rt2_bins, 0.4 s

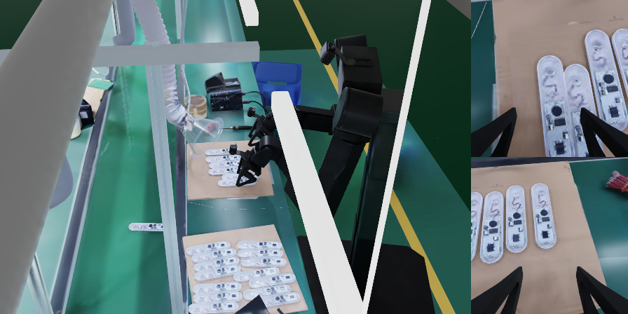R 349 -240 58, 70 5 -71, 9 -100 1, 59. L 367 -17 33, 57 4 -82, 9 -100 1, 70. Camera 163 1561 1213, 11 -82 -56, -99 -14 0

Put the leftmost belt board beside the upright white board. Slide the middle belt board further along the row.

0 113 165 123 127 121 134 101 158 162 129 128 130 127 83
